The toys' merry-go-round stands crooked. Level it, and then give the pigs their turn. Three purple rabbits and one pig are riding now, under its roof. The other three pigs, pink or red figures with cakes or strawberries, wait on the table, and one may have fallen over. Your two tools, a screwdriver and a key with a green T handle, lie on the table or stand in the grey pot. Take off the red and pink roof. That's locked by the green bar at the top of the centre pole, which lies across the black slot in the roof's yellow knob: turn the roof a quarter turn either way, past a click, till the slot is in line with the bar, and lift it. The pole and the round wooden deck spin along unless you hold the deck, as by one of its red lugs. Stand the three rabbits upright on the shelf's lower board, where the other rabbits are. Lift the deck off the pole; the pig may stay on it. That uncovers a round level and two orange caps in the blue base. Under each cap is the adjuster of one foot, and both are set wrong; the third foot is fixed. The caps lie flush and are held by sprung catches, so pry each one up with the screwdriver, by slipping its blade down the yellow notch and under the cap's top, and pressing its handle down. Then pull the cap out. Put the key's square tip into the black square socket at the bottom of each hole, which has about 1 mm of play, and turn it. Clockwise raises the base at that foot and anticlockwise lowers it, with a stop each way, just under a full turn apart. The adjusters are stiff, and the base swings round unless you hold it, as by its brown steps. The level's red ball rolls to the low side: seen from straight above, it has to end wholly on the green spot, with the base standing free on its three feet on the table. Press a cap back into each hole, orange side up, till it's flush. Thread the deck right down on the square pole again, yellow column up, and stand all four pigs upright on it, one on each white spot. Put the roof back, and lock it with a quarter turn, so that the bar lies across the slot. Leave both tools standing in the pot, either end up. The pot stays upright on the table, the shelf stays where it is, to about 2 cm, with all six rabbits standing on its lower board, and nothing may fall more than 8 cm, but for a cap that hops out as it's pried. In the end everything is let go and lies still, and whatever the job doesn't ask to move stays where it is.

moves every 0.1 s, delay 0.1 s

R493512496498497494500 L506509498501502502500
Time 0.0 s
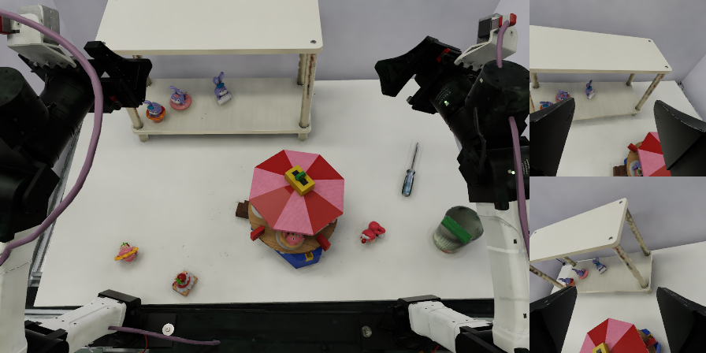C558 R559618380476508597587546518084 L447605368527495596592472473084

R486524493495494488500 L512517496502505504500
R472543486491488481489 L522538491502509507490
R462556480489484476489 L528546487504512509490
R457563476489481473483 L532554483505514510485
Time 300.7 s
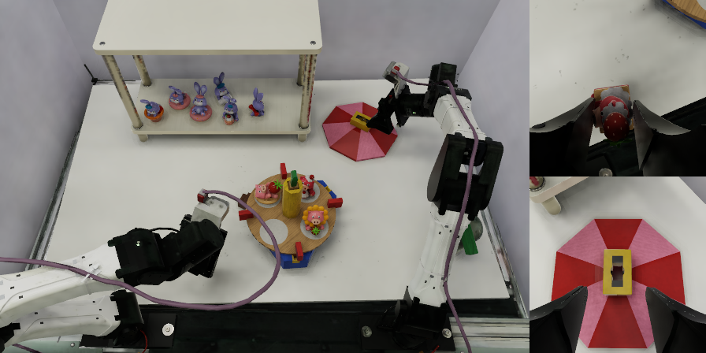C558 R573712434427549548556503583061 L472707333523576561593501464040

L547461528505468496490
L546467525505469498490
L543473523505471499490
L539481522505474499490
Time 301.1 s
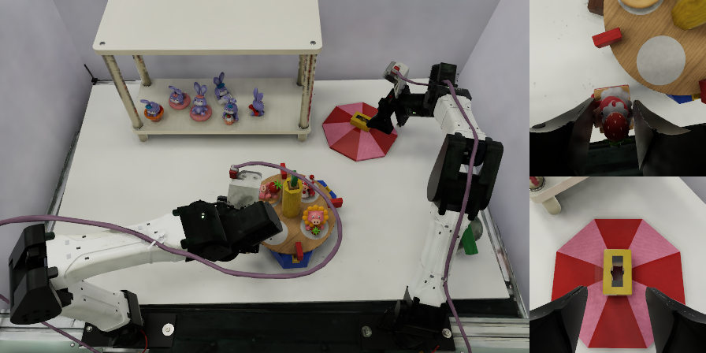C558 R573712434427549548556503583061 L492699341508574566599499488040

L534487523505477499490
L522498520504483499490
L514506518504489499490
L501510511503493501490
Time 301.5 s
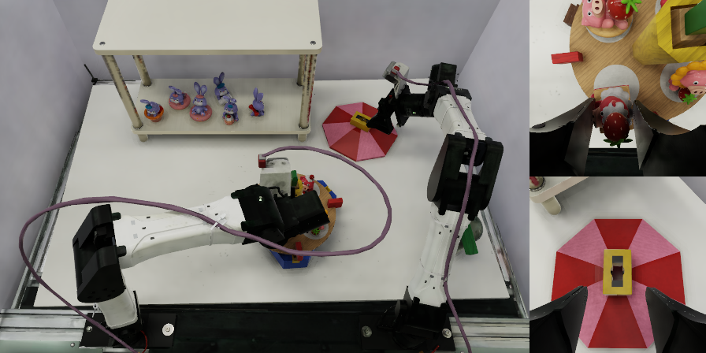C558 R573712434427549548556503583061 L504700346499574568600498504040

L496508508503495502490
L494505508503496502490
L492504507503496502490
L493501507503496502490
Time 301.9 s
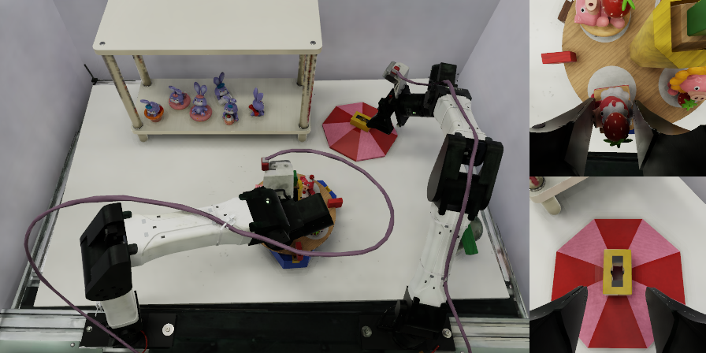C558 R573712434427549548556503583061 L505702346499574568600498504040

L494499507503496502490
L494498507503496502490
L494498507503496502490
L494498506503497502490
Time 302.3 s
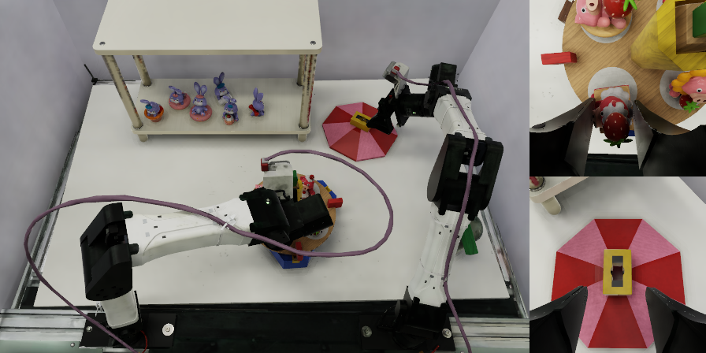C558 R573712434427549548556503583061 L505703347498573568600498506040

L495498504502498502490
L496498502
L497498500
L498499499
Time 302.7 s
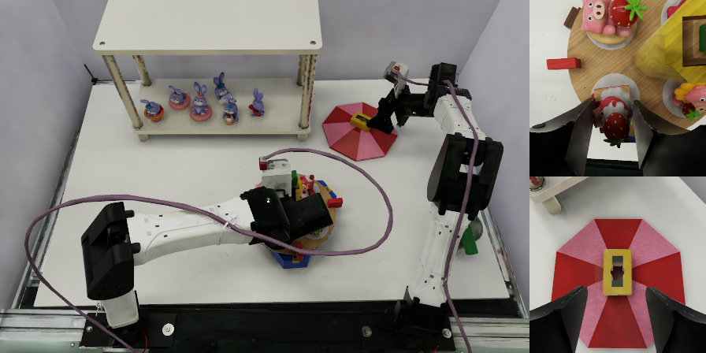C558 R573712434427549548556503583061 L504702348495572570600499508040

hold
hold
L502498500
L502498500
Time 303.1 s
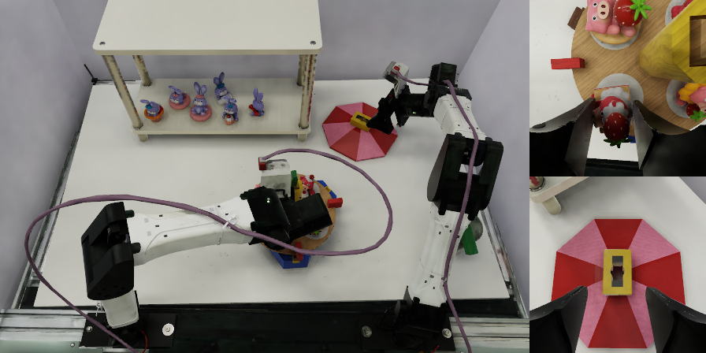C558 R573712434427549548556503583061 L503702348494572570600500508040

L502498500
L502498500
L502499500
hold
hold
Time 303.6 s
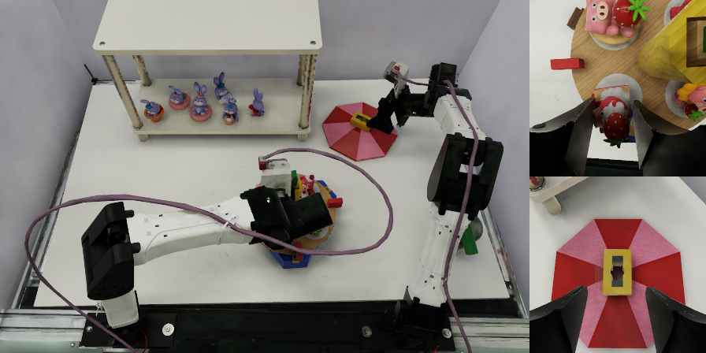C558 R573712434427549548556503583061 L503702348495572570600500508040

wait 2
R496507507501501499500 L503505502502500499490
R491514514503501498500 L506509505504500498490
R487522516503501499500 L505513505504500498490
R484530514 L502518504
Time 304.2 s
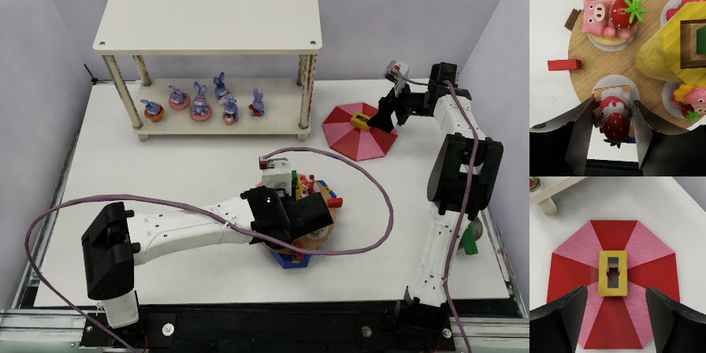C558 R573711437429548551557499582061 L505702349497570571600497508040

R481534509497500500500 L498520501501500502490
R481536506495499500500 L497519500
R487534504494500500500 L497514500
R493531503495500501500 L496511499
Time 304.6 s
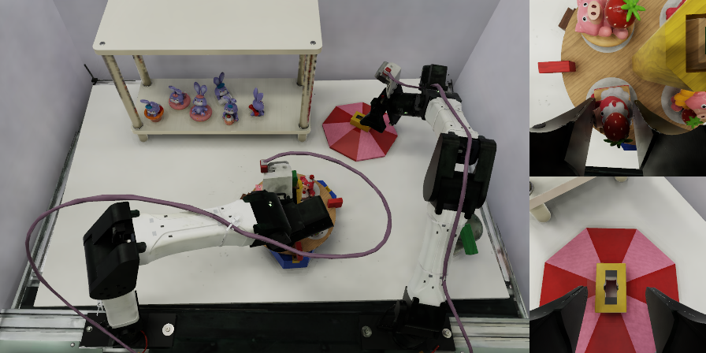C558 R569715439428548550556498583061 L505706349496570571600497508040

R496526502495501501500 L497508500
R496523502496500501500 L497507500
R496523501495500501500 L497507500
R496524500495500500500 L497507500
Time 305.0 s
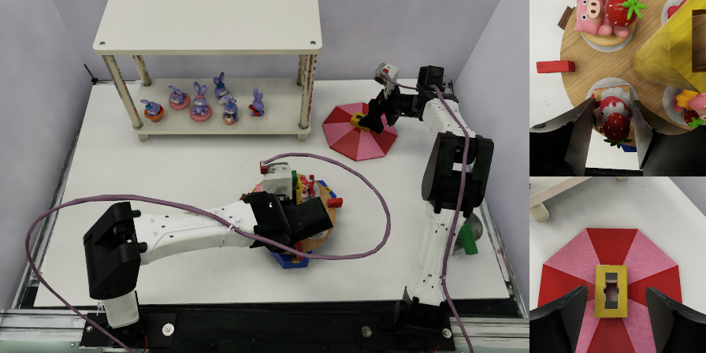C558 R569716439428548550556498583061 L505707349496570571600497508040

R496521500496500500460 L497506499500500502525
R497512501498500500460 L498503500500500501525
R497502501500500500471 L499501500500500501523
R498499501501500500485
